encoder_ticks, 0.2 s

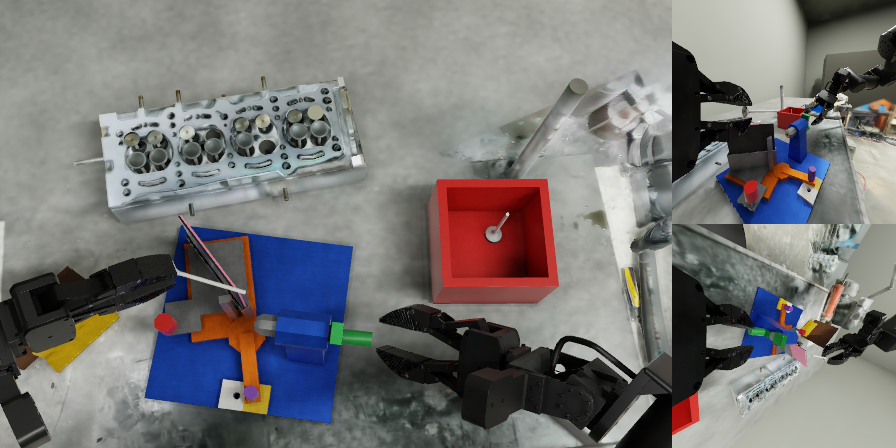R joints 28 -61 6 -150 -3 21 27, 296 -65 120, 40 76 -52, 88 -16 44, 33. L joints -98 91 -114 -109 -28 -46 11, 376 194 216, 33 -90 -29, -12 26 -96, 22. Camera 156 16 993, 32 -3 -95, -9 -100 0
2368,1352,2121,345,2009,2287,2360,33,933,3080,752,806,1728,1523,2178,22

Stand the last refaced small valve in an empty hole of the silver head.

2217,1309,2058,360,1873,2401,2502,34,849,2951,830,888,1689,1477,2063,0
